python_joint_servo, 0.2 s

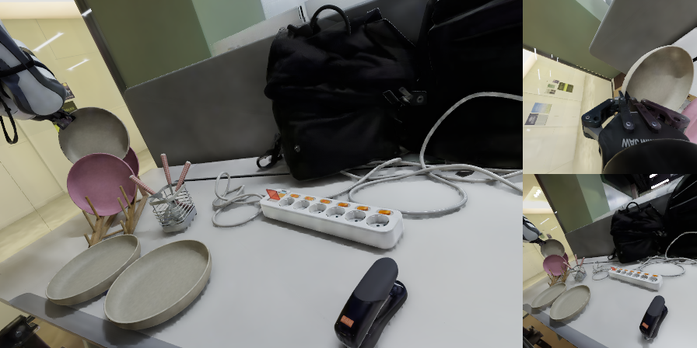R joints 26 46 25 -78 -123 159 -3, 632 634 360, 78 48 -39, -6 -57 -82, 7. Camera 104 -325 356, 78 49 -38, 41 -87 -29
arm.servo_j([0.455, 0.797, 0.439, -1.361, -2.141, 2.778, -0.055])
arm.gripper.move(0.007)

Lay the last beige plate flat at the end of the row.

arm.servo_j([0.458, 0.730, 0.438, -1.405, -2.113, 2.699, -0.065])
arm.gripper.move(0.000)
